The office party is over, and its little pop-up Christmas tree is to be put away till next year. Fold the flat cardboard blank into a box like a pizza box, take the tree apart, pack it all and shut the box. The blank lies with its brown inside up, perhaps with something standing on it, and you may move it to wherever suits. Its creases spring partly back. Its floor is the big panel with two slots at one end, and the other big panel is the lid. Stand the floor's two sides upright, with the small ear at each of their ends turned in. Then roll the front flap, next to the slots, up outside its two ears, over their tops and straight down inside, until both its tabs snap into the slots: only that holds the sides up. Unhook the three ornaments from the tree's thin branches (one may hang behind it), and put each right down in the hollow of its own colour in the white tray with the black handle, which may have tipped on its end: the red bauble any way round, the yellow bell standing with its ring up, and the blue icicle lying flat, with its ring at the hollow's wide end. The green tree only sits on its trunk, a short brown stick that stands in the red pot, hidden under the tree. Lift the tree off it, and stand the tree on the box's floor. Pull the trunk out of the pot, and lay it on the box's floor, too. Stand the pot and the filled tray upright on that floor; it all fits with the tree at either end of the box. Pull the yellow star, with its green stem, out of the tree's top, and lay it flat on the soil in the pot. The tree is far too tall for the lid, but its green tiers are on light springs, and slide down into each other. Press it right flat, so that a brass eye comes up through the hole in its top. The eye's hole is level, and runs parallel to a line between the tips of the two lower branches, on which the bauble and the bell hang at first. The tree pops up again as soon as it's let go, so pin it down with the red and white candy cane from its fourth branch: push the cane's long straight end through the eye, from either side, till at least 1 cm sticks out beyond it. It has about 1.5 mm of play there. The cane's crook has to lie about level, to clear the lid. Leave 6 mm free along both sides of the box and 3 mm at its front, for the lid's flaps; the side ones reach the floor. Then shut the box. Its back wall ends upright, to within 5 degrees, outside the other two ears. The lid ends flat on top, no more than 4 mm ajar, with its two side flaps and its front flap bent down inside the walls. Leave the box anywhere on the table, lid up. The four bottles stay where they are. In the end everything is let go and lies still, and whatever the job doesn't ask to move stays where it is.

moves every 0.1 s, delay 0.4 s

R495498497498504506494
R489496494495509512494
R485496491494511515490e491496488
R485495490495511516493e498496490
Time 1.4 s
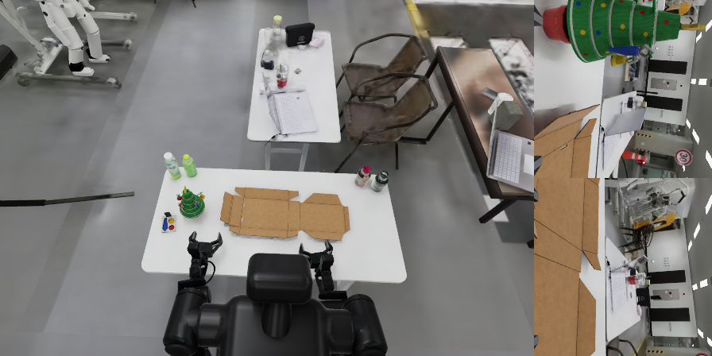C556 R552821382483512598598507516107e566782248 L436823391509511599599490492107e444785258

R483496490495509514489
R482496491494509515493
R483495491494510515489e499498495
R483495492495509515493e502499498
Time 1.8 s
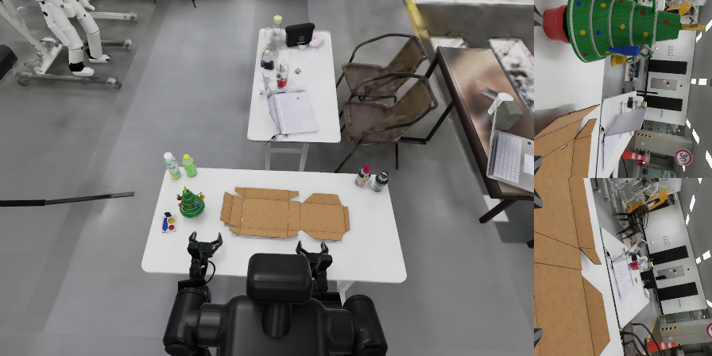C556 R549819380496516599596527500097e562780245 L436823391509511599599490492107e444785258

R482496493496509515490
R483497494495510514493
R481498496495510515489e499503508
R481498498496509515493e502506513
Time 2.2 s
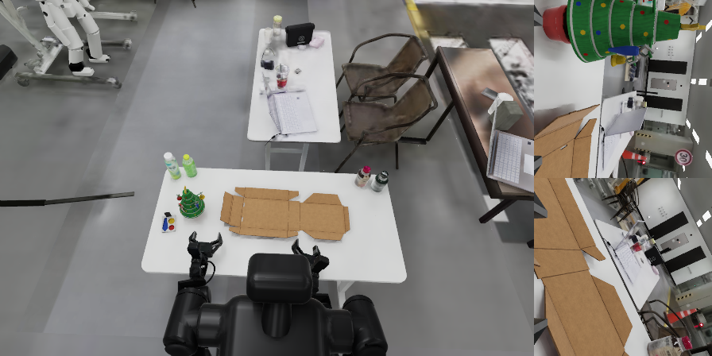C556 R543818376506524597587547483084e560780243 L436823391509511599599490492107e444785258

R480502500496509514490
R481504501495510514493
R482505504495510515489e498508524
R483505506496509515493e501509528
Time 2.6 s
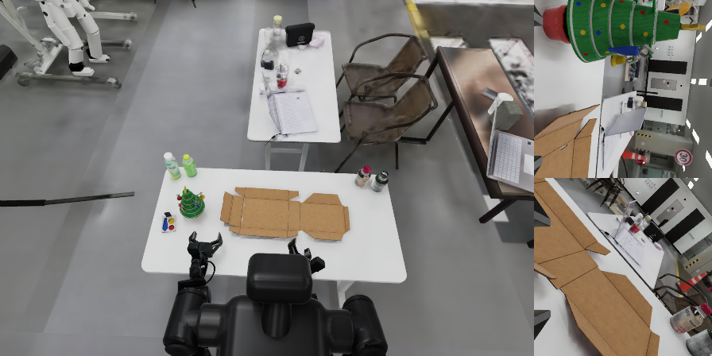C556 R537818374515533593570563466073e559781246 L436823391509511599599490492107e444785258

R484507507496509514490
R485508508496509514493
R485508508495510514489e499507535
R486507509495510514493e500506539
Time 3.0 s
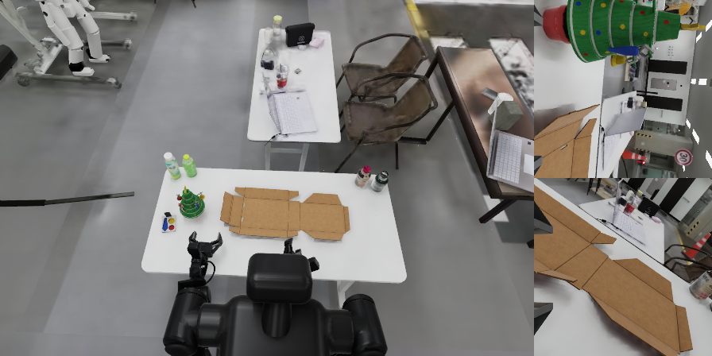C556 R531821375521544587549573452061e557783254 L436823391509511599599490492107e444785258

R486504510497508513490
R489504508498507510493
R491504506498506508495e500501527
R494500505499503504500
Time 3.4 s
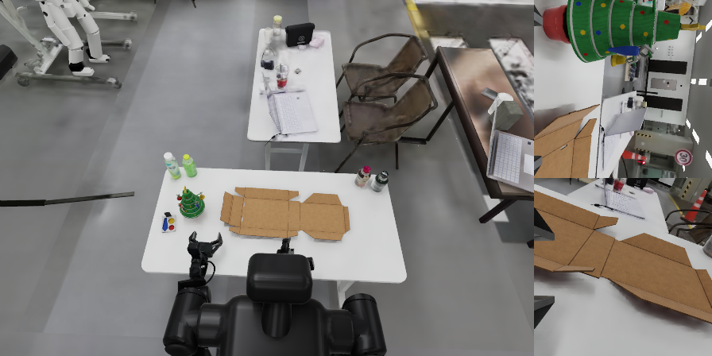C556 R526826377523556580524576440049e557785266 L436823391509511599599490492107e444785258

R495499505500502504493
R496504503498504506494e500499515
R494504504498504506500e500499521
R494501506499504506500
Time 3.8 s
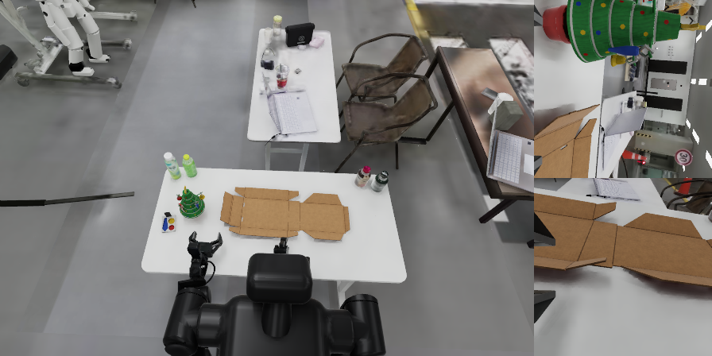C556 R523828379523561576509576436043e556786276 L436823391509511599599490492107e444785258

R496501504499503504500
R497500502
R498500501
hold
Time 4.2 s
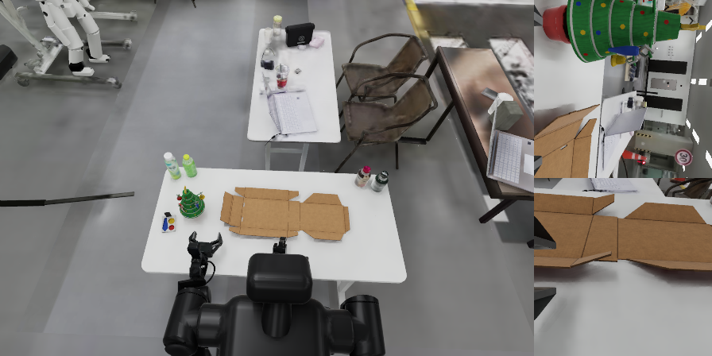C556 R521830380522565573498575433037e556786281 L436823391509511599599490492107e444785258

hold
hold
hold
R500505511
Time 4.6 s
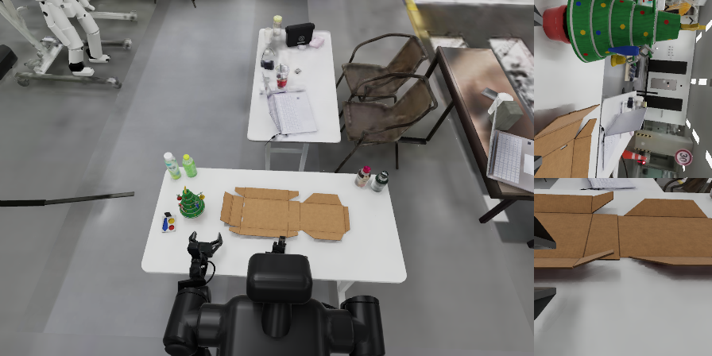C556 R521830380522566572496574433037e555785285 L436823391509511599599490492107e444785258

R500509520
R500505521
R500504517
R500504515
R500504513
R500502511
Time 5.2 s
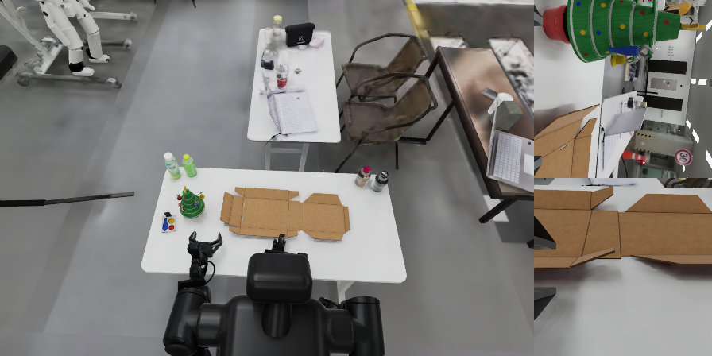C556 R521833386522566572496574433037e555785289 L436823391509511599599490492107e444785258

R500501507
R501501506
R500502507
R500503508
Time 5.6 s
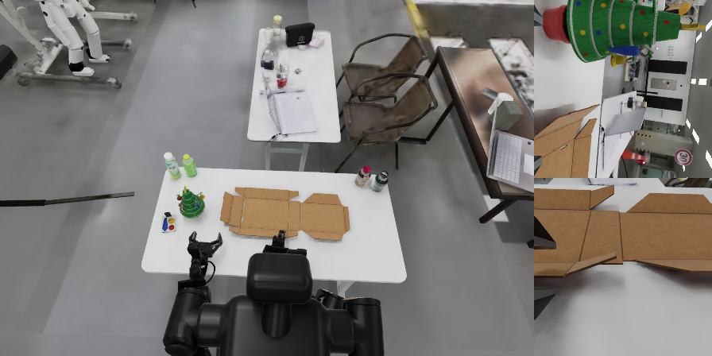C556 R521835390522566572496574433037e555783295 L436823391509511599599490492107e444785258

R500501508
R501501505
R500499503501501500463
R500500501500501500463
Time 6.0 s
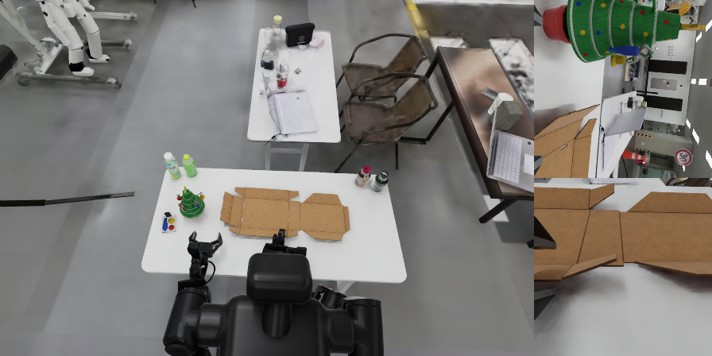C556 R521837393522566572496574433037e555782298 L436823391509511599599490492107e444785258

R500498502501499500476
R500499500500500500495
R501501499
hold
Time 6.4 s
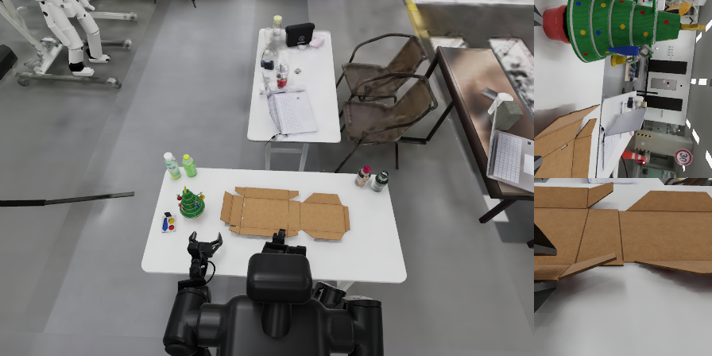C556 R521837394522566572495574433005e555781300 L436823391509511599599490492107e444785258

hold
hold
hold
hold
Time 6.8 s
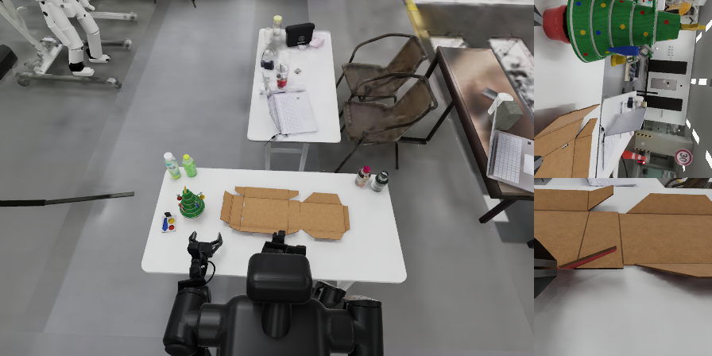C556 R521837394522566572495574433003e556781301 L436823391509511599599490492107e444785258

hold
R505500500498496500498 L500486495
R509500500496492500498 L500472490
R513499500495490499498 L499465486e479489473
R509500500497494499498 L498479490e472490481
R510499501496492499498 L503480489497508504500
R511499501493488500498 L504473487495513505500
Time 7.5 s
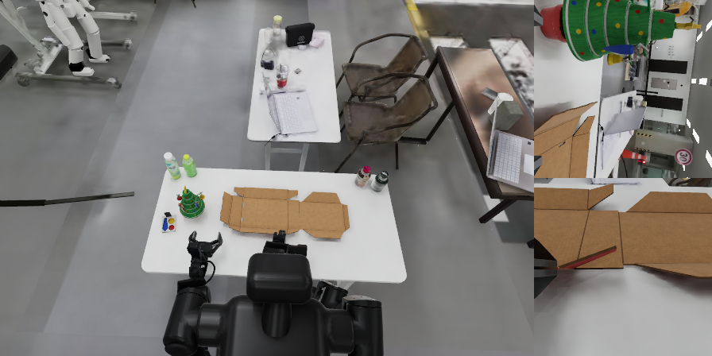C556 R522836394518568571499573431003e560781302 L436817390510511599599489492107e442784255

R512499502495491499498 L500474490498509505500e458482487
R513499502495492499498 L504479485497510506500e456478487
R511499502494488499498 L513480478494515507500
R510499502496491498498 L507484484497510505500
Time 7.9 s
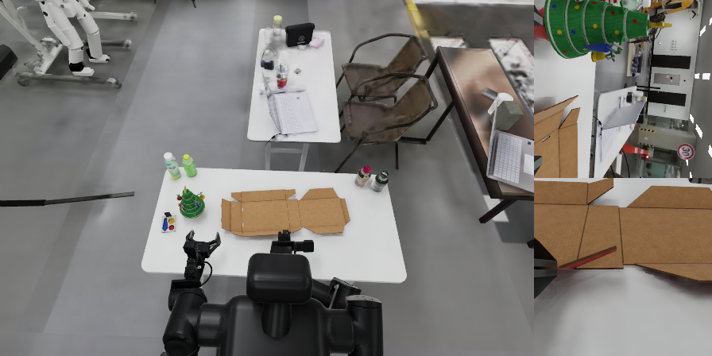C556 R526836394508573568509567427003e572780303 L436807386517515597598492484107e431779248

R512499503495492498498 L511493481497510505500
R509498503493488498498 L520499473494514506500
R509498503496491498498 L514499480496510505500
R510499504496492497498 L515503481496510505500
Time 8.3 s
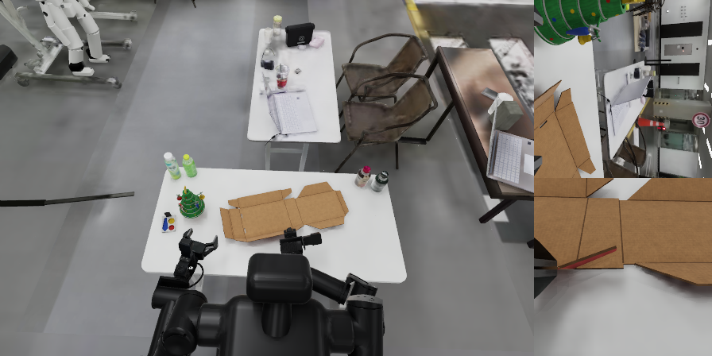C556 R530836395501577563520562424003e584777305 L438799380530521593595498470107e417771243

R507499505494488497498 L521507476495514506500
R507498505496491498498 L515506481496511504500
R509498505497492497498 L515507480496510505500
R507498505495488496498 L521508476495513506500
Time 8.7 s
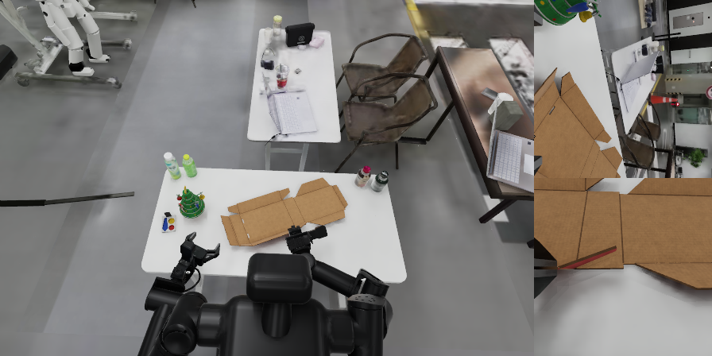C556 R533835396494582557532555423003e592773307 L445799371542529586589502455107e410765240

R506498505496491497498 L517506481496510504500
R507498506497492497498 L516506480496511505500
R504498506496488496498 L522508475495514506500
R504498506497491496498 L517506481496510504500
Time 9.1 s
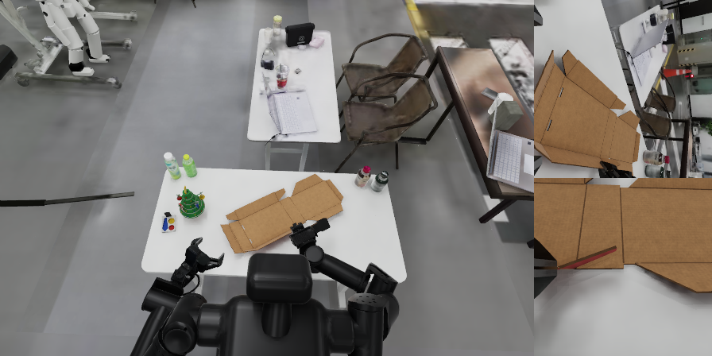C556 R535835397489587549547548426003e598768310 L452801362554537576580506440107e405759239

R505498507498491497498 L517507480496511504500
R503499506499487498498 L521508475495514506500
R504498506500491498498 L516506481496510505500
R503499506500490499498 L518505480496511504500
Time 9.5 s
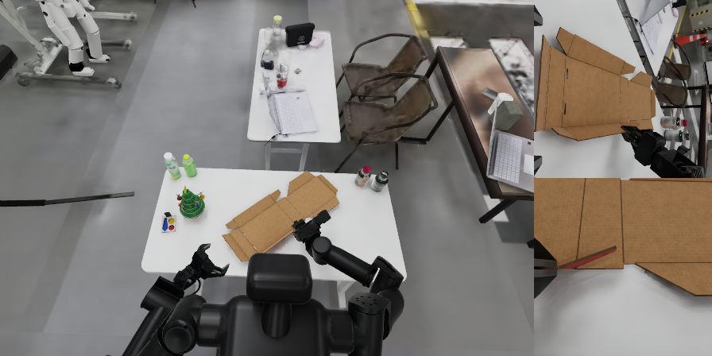C556 R537835399487590542558541430003e601763313 L459804355562545565570508429107e399754240

R501499505500486500498 L522508474494514506500
R504498506501491499498 L517505480496511504500
R503498506501491499498 L517506481497511504500
R499499505501486500498 L520510476495514506500
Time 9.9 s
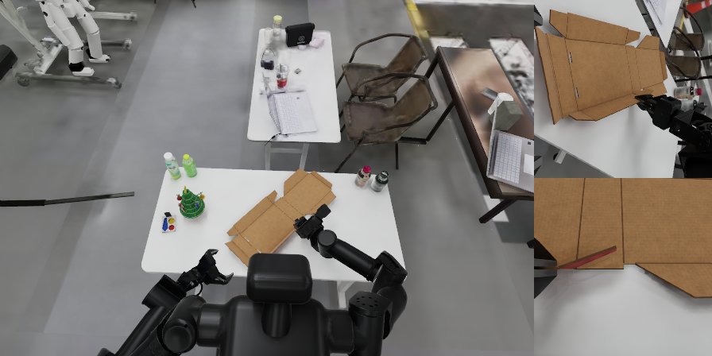C556 R537835400482591538569539439003e603760316 L466806346568553552557508418107e394751243

R502499506501490500498 L517506482496511504500
R501498506501490499498 L514513487497511504500
R498499504501487500498 L513522485496513506500
R498498505501490500498 L510517489496510505500
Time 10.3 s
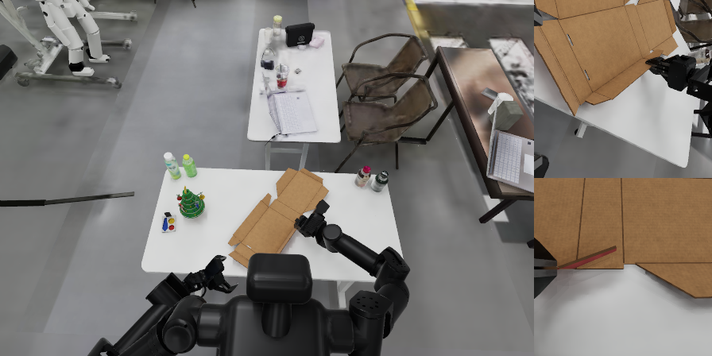C556 R537835401475591534579539452003e604756319 L473810336571561535540506409107e390749248

R498499505500492499498 L505515496497508503500
R496499503500491500498 L501517500498508503500
R496498503501492500498 L500517501498507503500
R498499503501494499498 L500513501498506503500
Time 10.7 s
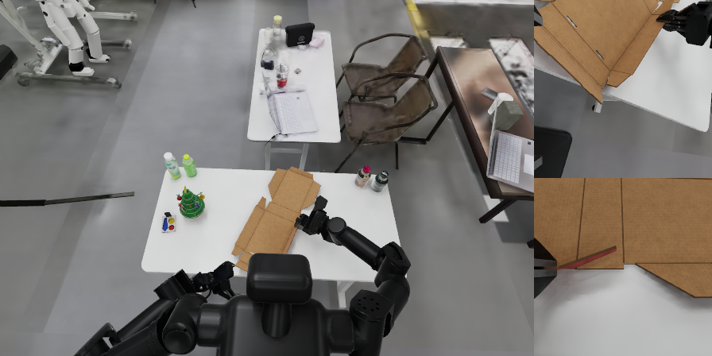C556 R538834402471591531585539464003e604753322 L478816331571567521526503404107e387750257

R497499502501495500498 L500511501499505502500
R497499502501497500498 L500508502500504502500
R495499502501491500498 L500503501
R492499503500485500498
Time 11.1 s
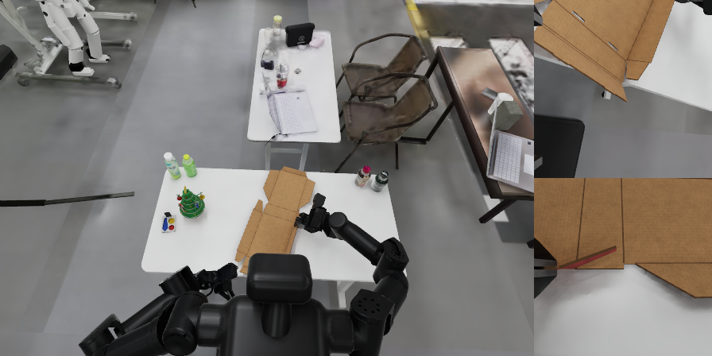C556 R537834403468591527588539473003e602751325 L478822330570571512516500401107e387752263

R496498504500490499498
R496498503501492499498
R493500501501488500498
R492499502501489500498
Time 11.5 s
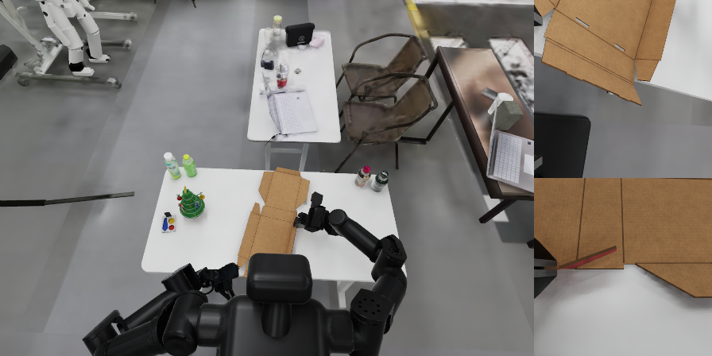C556 R535835403464591523591540485003e600749328 L478824331569572509513500401107e387753265

R497498503501495499498
hold
hold
hold
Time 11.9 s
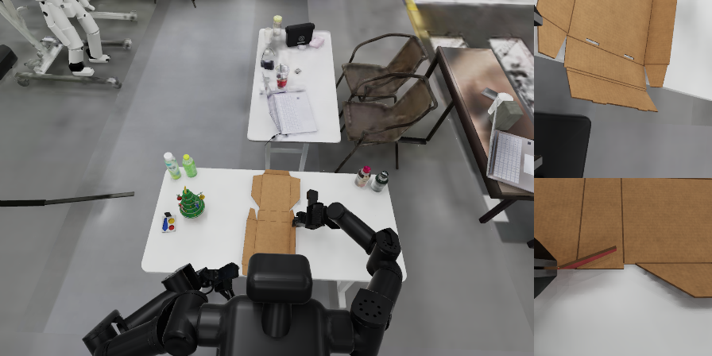C556 R533834404462591518592539497003e596747332 L478824331569572509513500401107e387753265

L500513499
L499526499
L500531499
L500527500
L501519500
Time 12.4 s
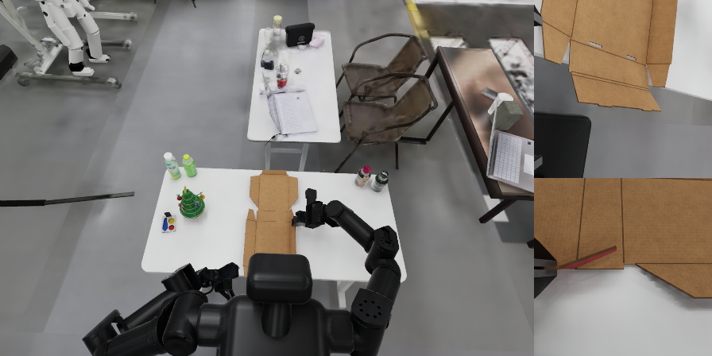C556 R533834404462591518592539498003e595746333 L478826331569572509512501401107e388754265

L501516501
L501514501
L501512500
L501509501
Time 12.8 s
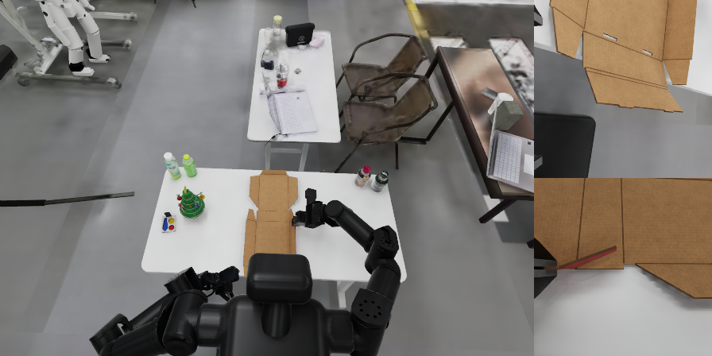C556 R533834404462591518592539499003e595746333 L477837330568572509512500401107e391758265

L501506501
L501505501
L501507500
L501508500
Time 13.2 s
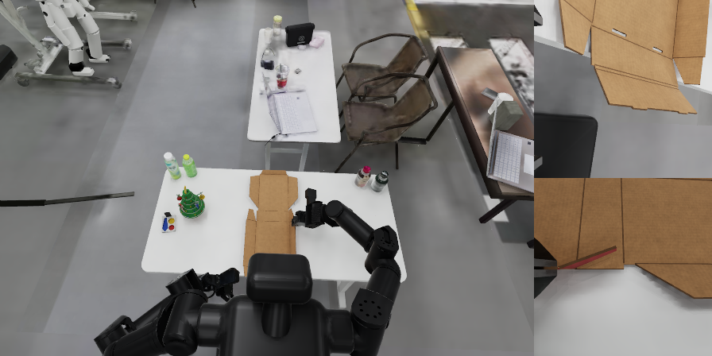C556 R533834404462591518592539499003e595746333 L477841330569572509512500401107e392760265

L501508501
L501504501
hold
hold
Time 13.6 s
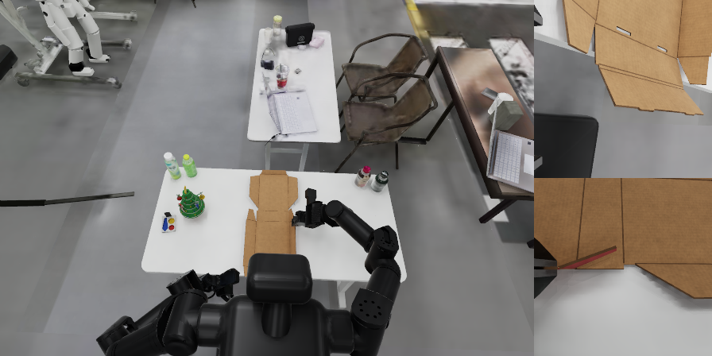C556 R533834404462591518592539499003e595746333 L477844330569572509512500401107e393761265

hold
L507499501500499498500
L512499501500498497500
L514499501500498497500
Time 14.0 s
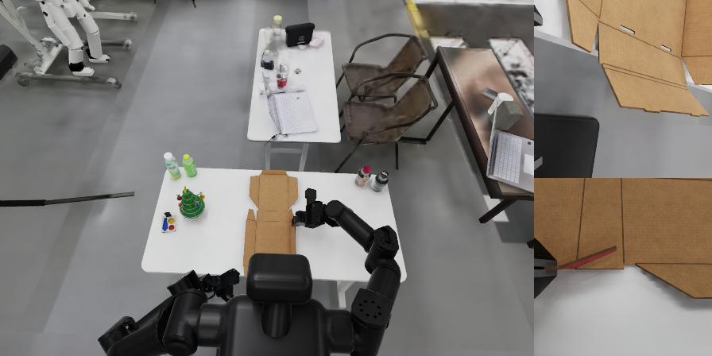C556 R533834404462591518592539499003e595746333 L477845330569572509513500401107e394763265

L514499501500498498500
L511496503501498497500
L509493504502499496500
L507493505502499497500
L507494505502499497500
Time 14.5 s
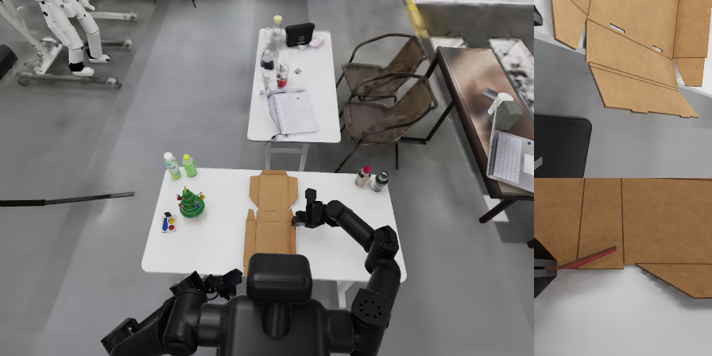C556 R533834404462591518592539499003e595746333 L482845330571570511515500401107e396764264

L506491509502499499500
L503490513
L499496511500498503500
L494505506498496505500
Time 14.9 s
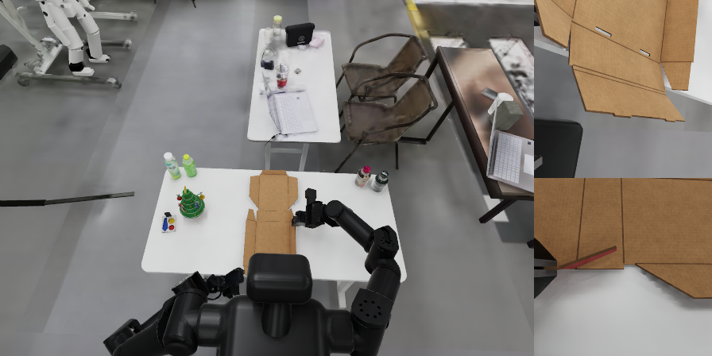C556 R533834404462591518592539499003e595746333 L485842332574566513516502401107e397765264

L493509502498495506500
L493510501498495506500
L493510500497495505500
L493510500497495505500
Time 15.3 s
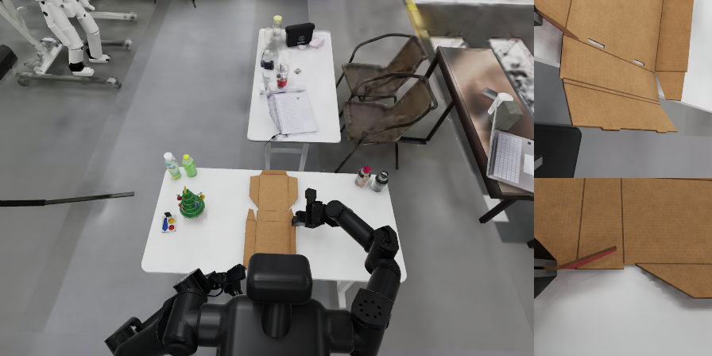C556 R533834404462591518592539499003e595746333 L485841335570570515519502402107e398766265

L497506507498497503500
L502501513499498501500
L502499518500498500500
L503499518500498500500
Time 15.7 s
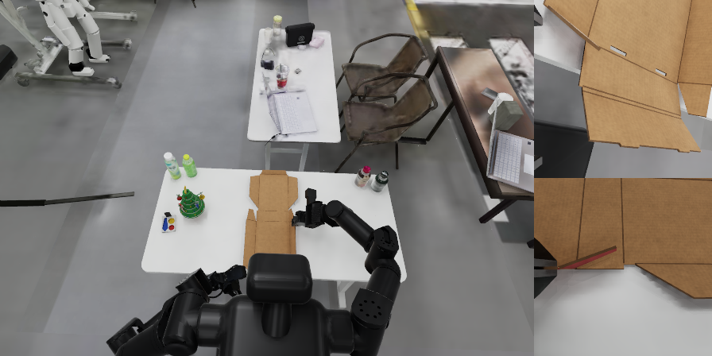C556 R533834404462591518592539499003e595746333 L481846336563576517527500404107e399768265

L508500514501496498500
L514499509502494495500
L516499506502493494500
L516499505502493494500
